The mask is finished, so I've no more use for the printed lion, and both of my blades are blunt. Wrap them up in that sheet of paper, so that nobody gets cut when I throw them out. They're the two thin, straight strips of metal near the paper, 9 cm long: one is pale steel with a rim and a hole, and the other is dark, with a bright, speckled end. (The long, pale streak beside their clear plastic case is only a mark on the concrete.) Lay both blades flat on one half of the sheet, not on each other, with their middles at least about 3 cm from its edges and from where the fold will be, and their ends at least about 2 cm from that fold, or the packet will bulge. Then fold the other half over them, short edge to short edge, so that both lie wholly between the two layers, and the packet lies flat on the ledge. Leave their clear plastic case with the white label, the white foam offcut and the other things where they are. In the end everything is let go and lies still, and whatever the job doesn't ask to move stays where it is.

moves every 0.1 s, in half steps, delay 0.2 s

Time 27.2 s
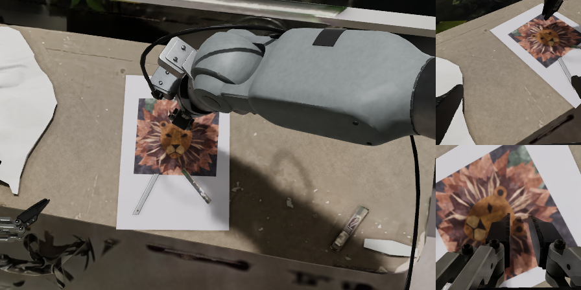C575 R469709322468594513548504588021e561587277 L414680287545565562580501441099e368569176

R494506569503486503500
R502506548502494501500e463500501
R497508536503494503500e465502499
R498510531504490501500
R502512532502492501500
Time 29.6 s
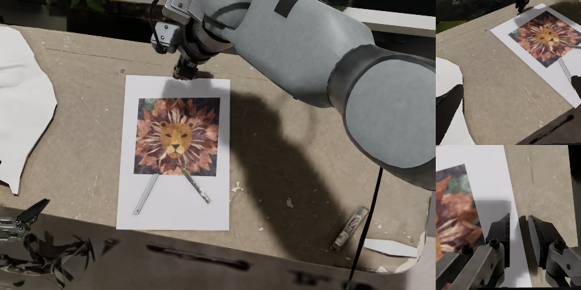C575 R466714344462592509528503596021e541596276 L414680287545565562580501441099e368569176

R499514498
R501514498
R501512498
R502510499
R500508500
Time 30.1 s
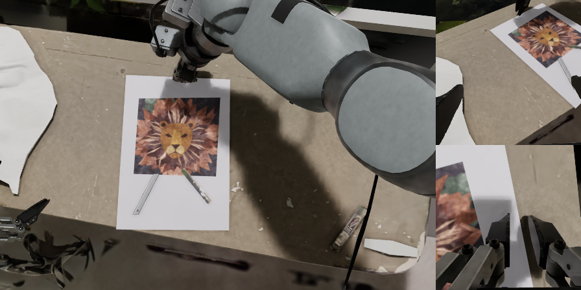C575 R466716343462592509528503596021e540598275 L414680287545565562580501441099e368569176

R500508500
R502508501
R502508501e505516497
R502508501e505516497
R500500500500500500500
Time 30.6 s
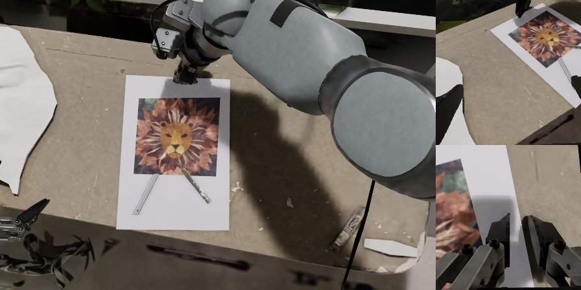C575 R466718343462592509527502596021e539599275 L414680287545565562580501441099e368569176

R500500500
hold
hold
hold
hold
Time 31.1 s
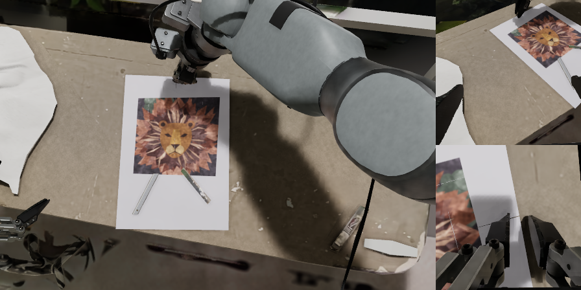C575 R465718343462592509527502596021e540600275 L414680287545565562580501441099e368569176

hold
R501504498
R500504500500502500478
R502504501499502502478
R504502501500500500486
R504502501500500500492
R502502501500500500492
R502502501500500500492
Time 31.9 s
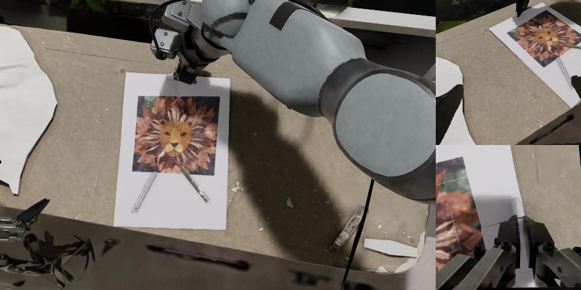C575 R465718343461592509527502596009e540600275 L414680287545565562580501441099e368569176

R503498505506500500492
R501494511513500499492
R502494517515500500492
R501494519515500500492
R498494514510500501492
R497492505510500501492
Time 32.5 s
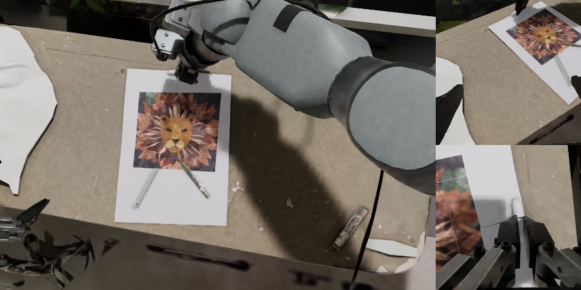C575 R466718346462591517528493596009e544598275 L414680287545565562580501441099e368569176

R495488503514500502492
R493478494522498502492e550482505
R491468487527498501492e557480505
R485476479514498504492
R482488483
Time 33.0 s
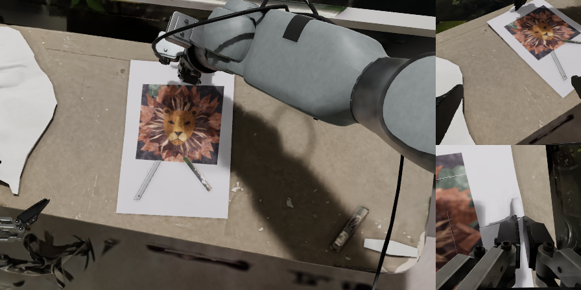C575 R468715349464587534528476593009e550596276 L414680287545565562580501441099e368569176

R490494497
R495494503
R495494503
R495494503
R495494503
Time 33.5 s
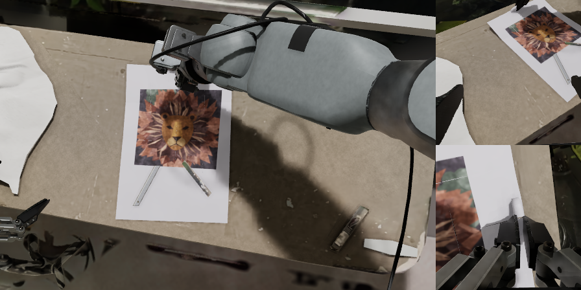C575 R466714346462586534527476593009e553594276 L414680287545565562580501441099e368569176

R498496501
hold
hold
hold
R498470491513500497492
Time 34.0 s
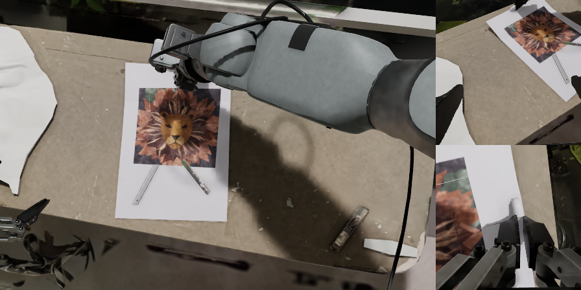C575 R466714347462586534527476593009e554593277 L414680287545565562580501441099e368569176

R496442482528500497492
R488432460532498498492
R488440445532496498492
R490446437532496498492
R493450434532498498492
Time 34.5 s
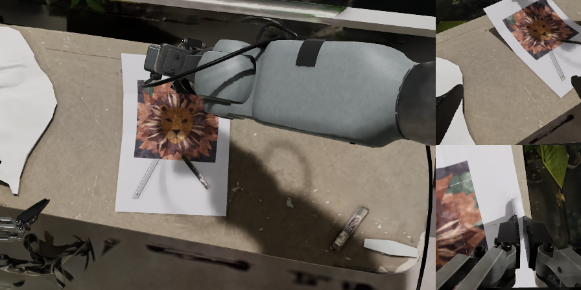C575 R466702345464578552528456585009e560589277 L414680287545565562580501441099e368569176

R492458428532498498492
R492464421533496498492
R495476416532496496492
R498486415530498496492
R495496441517498498492
